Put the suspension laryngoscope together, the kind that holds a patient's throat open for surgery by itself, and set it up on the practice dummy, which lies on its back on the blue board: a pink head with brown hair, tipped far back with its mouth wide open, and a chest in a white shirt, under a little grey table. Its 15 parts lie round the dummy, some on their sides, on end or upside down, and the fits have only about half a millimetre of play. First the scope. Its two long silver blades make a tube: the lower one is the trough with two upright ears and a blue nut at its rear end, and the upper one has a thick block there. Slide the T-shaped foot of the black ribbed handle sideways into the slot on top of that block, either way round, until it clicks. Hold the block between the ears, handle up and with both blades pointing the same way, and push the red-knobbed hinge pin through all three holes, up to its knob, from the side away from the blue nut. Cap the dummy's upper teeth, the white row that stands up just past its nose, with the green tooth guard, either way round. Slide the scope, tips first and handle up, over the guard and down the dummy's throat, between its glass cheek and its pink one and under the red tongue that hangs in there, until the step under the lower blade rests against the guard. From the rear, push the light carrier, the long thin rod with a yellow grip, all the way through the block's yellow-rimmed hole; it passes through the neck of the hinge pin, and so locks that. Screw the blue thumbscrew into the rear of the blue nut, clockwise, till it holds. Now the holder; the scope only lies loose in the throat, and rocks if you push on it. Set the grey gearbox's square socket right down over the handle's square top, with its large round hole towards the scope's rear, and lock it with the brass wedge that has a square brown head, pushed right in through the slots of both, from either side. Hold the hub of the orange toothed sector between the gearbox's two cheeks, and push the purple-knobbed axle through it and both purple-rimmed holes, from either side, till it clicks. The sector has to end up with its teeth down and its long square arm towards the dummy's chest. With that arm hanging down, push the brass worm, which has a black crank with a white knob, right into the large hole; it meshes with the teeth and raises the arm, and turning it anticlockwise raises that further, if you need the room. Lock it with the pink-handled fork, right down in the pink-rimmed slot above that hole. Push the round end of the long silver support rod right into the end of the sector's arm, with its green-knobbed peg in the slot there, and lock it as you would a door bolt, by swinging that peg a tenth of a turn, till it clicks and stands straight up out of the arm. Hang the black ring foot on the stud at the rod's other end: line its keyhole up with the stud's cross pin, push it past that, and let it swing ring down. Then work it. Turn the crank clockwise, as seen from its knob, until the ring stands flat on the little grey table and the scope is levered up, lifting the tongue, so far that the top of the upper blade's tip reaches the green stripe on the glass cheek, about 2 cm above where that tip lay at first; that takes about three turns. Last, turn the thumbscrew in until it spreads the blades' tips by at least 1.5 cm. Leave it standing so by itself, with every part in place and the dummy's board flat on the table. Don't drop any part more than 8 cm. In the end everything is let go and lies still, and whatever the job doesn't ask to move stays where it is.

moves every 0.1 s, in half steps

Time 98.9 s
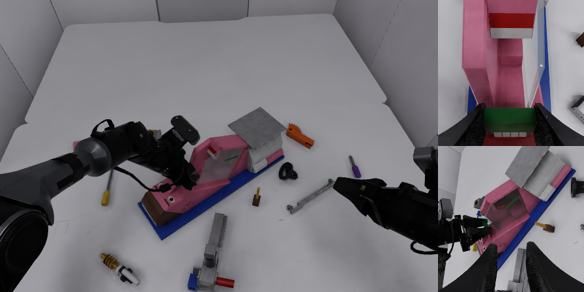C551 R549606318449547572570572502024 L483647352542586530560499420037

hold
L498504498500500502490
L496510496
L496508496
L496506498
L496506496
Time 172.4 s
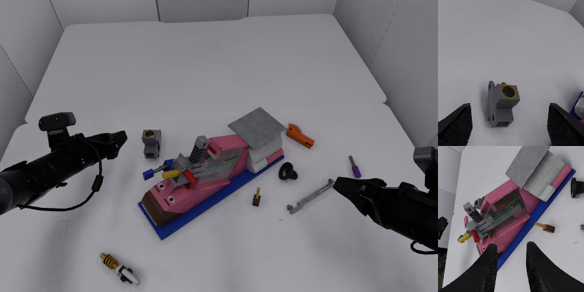C551 R549606318449547572570572502024 L439629366537542583590462480061

L540528453481516454500
L540526449479516454500
L540524447477516454500
L540522445475516456500
L539520443473516456500
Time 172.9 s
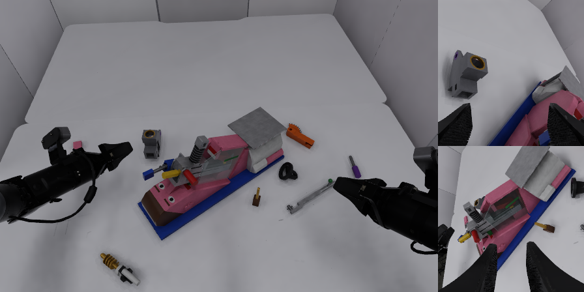C551 R549606318449547572570572502024 L445631356556537574571432480061

L537518441471516458500
L537516439471516458500
L530514454478514470500
L527514456480512472500
L525512458480512474500
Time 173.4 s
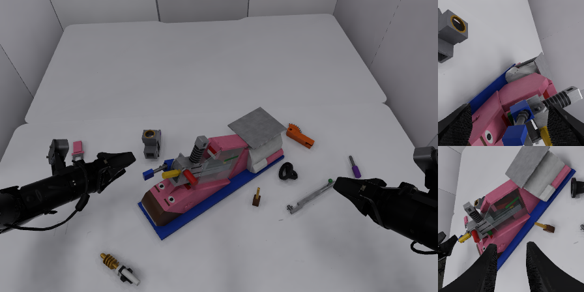C551 R549606318449547572570572502024 L450632349568533566553416486061

L525512458480512474500
L521512465484510479500
L522512474485508483500
L524512478487508485500
L526514480487508485500
